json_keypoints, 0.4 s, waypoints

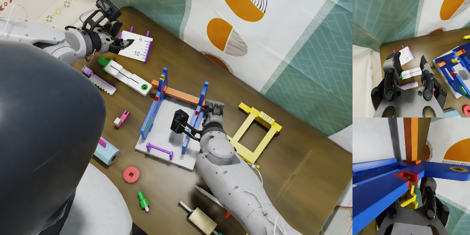R 508 -75 67, 69 43 -58, 60 12 79, 46. L 512 249 203, 79 -21 -57, -26 -97 0, 47. Camera 113 -203 1105, 28 19 -94, 55 -83 0
{"right": {"points": [425.7, -126.5, 137.3, 488.8, -78.9, 41.3, 528.0, -71.0, 93.5]}, "left": {"points": [416.3, 274.5, 271.1, 503.0, 217.0, 202.6, 520.2, 281.3, 202.8]}}

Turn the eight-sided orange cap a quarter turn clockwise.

{"right": {"points": [431.0, -123.7, 133.2, 507.8, -72.8, 55.5, 520.0, -70.5, 71.8]}, "left": {"points": [416.2, 274.3, 271.2, 502.8, 216.3, 202.8, 520.3, 281.5, 203.0]}}
